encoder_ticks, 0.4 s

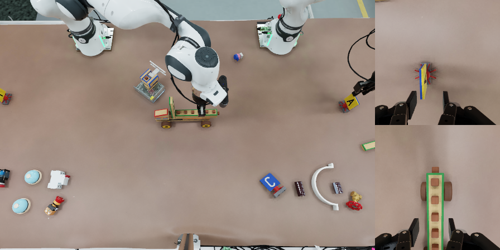R joints 45 45 12 -70 -10 114 -34, 450 71 146, 0 -2 -100, 100 4 0, 48. L joints 16 -6 18 -146 0 141 25, 372 781 145, 1 -3 -100, 16 -99 3, 42. Camera 861 37 1038, -35 -2 -94, -1 100 -2
2555,2563,2185,1254,1935,3345,1657,48,2230,1984,2248,391,2045,3651,2330,42

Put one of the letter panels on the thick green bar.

2555,2563,2185,1254,1935,3345,1657,47,2235,2021,2250,414,2062,3667,2311,42
